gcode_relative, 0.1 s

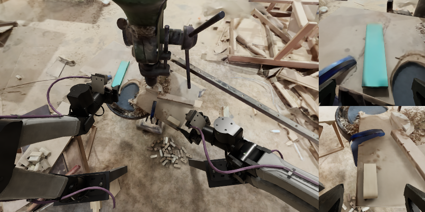R 200 -127 78, 57 63 -53, 76 -65 5, 64. L 413 194 69, 85 -28 -45, -31 -95 -1, 83. Camera 86 -7 614, 34 -4 -94, -10 -100 1

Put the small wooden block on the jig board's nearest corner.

T1 G91 G1 X0.5 Y0.2 Z0.1 A0.0 B0.0 C0.0 S64.9
